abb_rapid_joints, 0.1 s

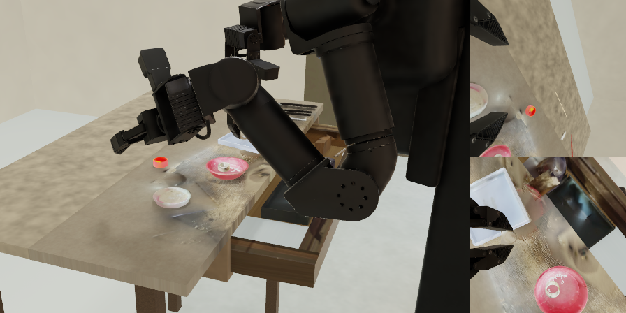R joints -78 -31 91 -100 16 -4 83, 399 -37 59, 0 0 -100, 28 96 0, 24. L joints 20 7 29 -154 -14 69 -57, 372 325 135, 78 -24 -57, -28 -96 2, 103. Camera -451 999 542, 60 -71 -38, -76 -65 1
T_ROB_R: MoveAbsJ [-78.2,-31.3,91.3,-100.4,16.4,-3.9,83.2], vmax, fine, tool0;
T_ROB_R: g_MoveTo 24.2;
T_ROB_L: MoveAbsJ [20.1,7.0,28.7,-153.8,-14.5,69.0,-56.9], vmax, fine, tool0;
T_ROB_L: g_MoveTo 103.0;

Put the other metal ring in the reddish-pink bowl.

T_ROB_R: MoveAbsJ [-77.7,-26.0,91.2,-99.9,16.6,1.5,84.5], vmax, fine, tool0;
T_ROB_R: g_MoveTo 12.9;
